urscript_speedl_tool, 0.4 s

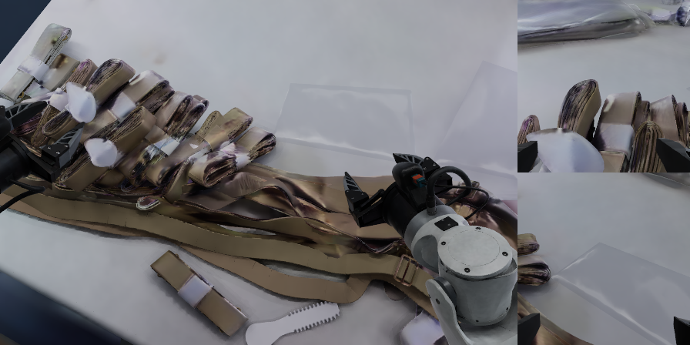R 182 721 269, -28 59 76, 92 -6 39, 80. L -313 688 345, 46 42 78, 86 2 -52, 70. Camera 924, 0 94 35, 100 0 0

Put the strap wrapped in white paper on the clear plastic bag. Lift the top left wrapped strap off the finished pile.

speedl(in_tool([-0.019, -0.131, 0.019, 0.20, -0.35, -0.17]), a=5) # right
rq_move(0) # right
speedl(in_tool([-0.013, -0.028, -0.009, -0.11, -0.16, 0.06]), a=5) # left
rq_move(56) # left
